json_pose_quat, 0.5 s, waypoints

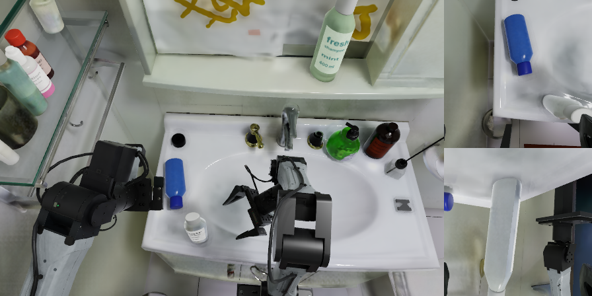R 217 -124 111, -13 84 -53, -98 -19 -7, 98. L 258 87 319, 48 -10 -87, -20 -98 0, 98. Camera -33 -81 940, 50 -5 -86, -15 -99 -4
{"right": {"position": [0.217, -0.124, 0.111], "rotation": [0.329, -0.686, 0.543, 0.355], "gripper": 0.098}, "left": {"position": [0.258, 0.087, 0.319], "rotation": [0.025, 0.963, -0.096, 0.251], "gripper": 0.098}}

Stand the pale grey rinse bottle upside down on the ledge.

{"right": {"position": [0.223, -0.104, 0.109], "rotation": [0.365, -0.627, 0.567, 0.391]}}
